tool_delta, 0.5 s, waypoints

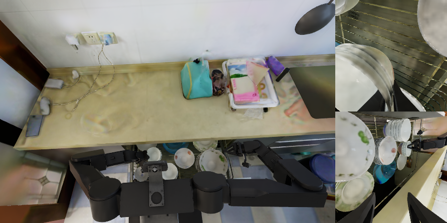R 347 1019 250, -78 62 -1, -62 -78 0, 45. L -165 1253 266, 44 89 15, -86 46 -23, 9. Camera 1021, -1 89 46, 100 1 0

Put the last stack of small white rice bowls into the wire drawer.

R500500500500500500501 L511508528501503499494
